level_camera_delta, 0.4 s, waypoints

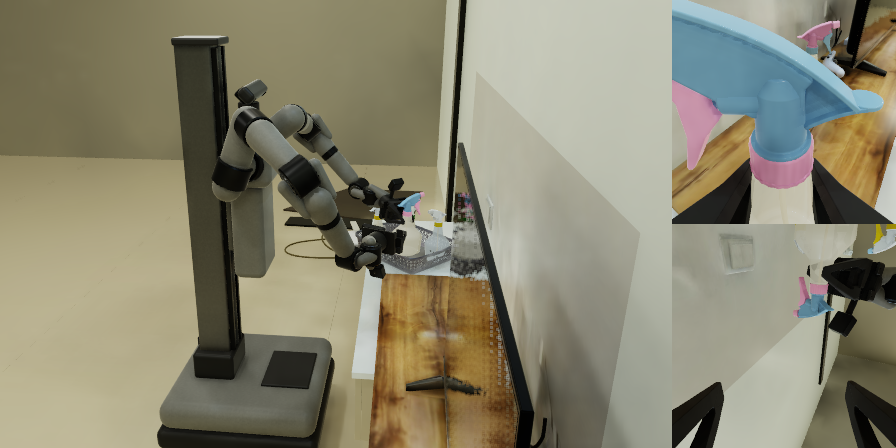R 162 632 1662, 51 3 86, -86 2 51, 77. L 233 679 1897, 47 21 -86, -88 1 -48, 34. Base. Camera 892, 0 34 94, 100 0 0

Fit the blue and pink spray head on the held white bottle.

R500500500500500500501 L514504548499467499466 B500500500
